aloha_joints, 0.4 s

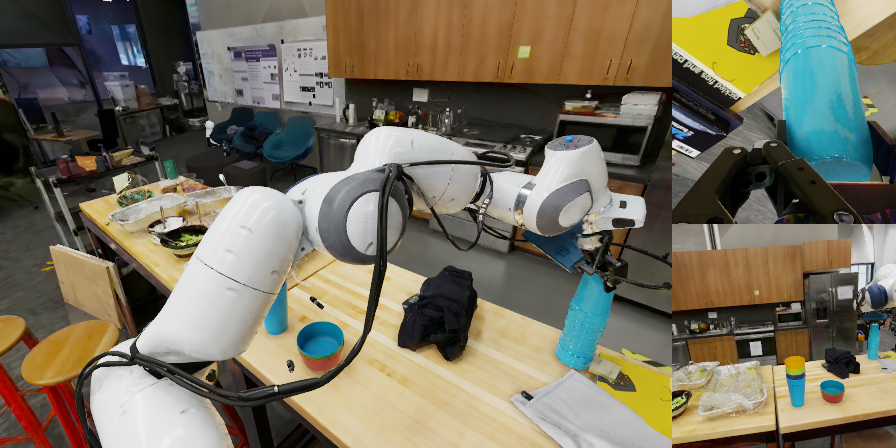R joints -15 42 -23 -73 9 137 15, 708 -456 234, 28 -32 -90, 76 64 1, 59. Camera -103 -337 706, 74 50 -45, 53 -84 -6
[-0.266, 0.730, -0.399, -1.266, 0.163, 2.398, 0.258, 0.67]

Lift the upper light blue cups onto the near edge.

[-0.272, 0.660, -0.412, -1.134, 0.142, 2.181, 0.254, 0.22]
